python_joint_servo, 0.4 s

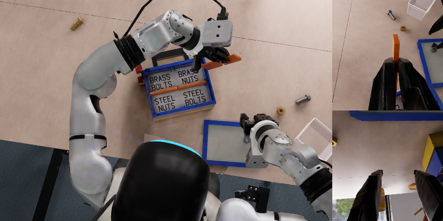R joints -80 -97 82 -38 -57 -28 29, 248 -145 96, 47 25 -84, -30 95 11, 37. L joints -91 37 -65 28 -59 36 -49, 345 -44 166, 6 -80 -60, -99 -14 9, 5. Camera 56 7 920, 17 6 -98, 30 -95 0
right.servo_j([-1.388, -1.689, 1.435, -0.659, -0.996, -0.481, 0.512])
right.gripper.move(0.037)
left.servo_j([-1.590, 0.651, -1.140, 0.480, -1.036, 0.635, -0.848])
left.gripper.move(0.005)

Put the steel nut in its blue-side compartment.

right.servo_j([-1.492, -1.568, 1.471, -0.533, -0.649, -0.810, 0.816])
right.gripper.move(0.038)
left.servo_j([-1.684, 0.687, -1.282, 0.416, -0.852, 0.546, -1.048])
left.gripper.move(0.000)
